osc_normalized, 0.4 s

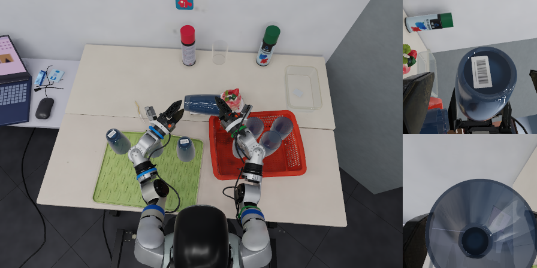R 473 -40 229, 80 60 11, 14 0 -99, 76. L 461 86 220, 77 -62 12, -14 1 99, 81. Camera 20 8 1015, 39 0 -92, 2 -100 0

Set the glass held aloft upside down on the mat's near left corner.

[0.000, 0.000, 0.000, 0.000, 0.000, 0.000, -0.47, 0.002, 0.002, -0.001, 0.000, 0.000, 0.000, -1.00]
